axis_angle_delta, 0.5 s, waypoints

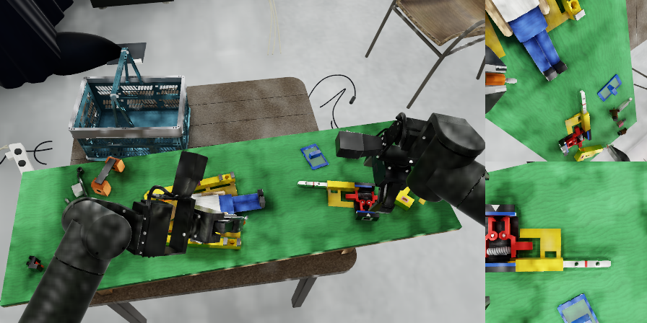R 494 -305 206, 4 17 -99, 97 -24 0, 106. L 464 0 217, 22 -67 -71, -58 -68 46, 13. Camera 143 37 937, 54 -9 -84, -17 -99 0

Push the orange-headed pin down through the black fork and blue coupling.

right position: 0.0 0.0 0.0; gripper: 10.6
left position: 2.5 5.8 1.9; rotation: -0.15 0.68 0.72 36.8; gripper: 0.0
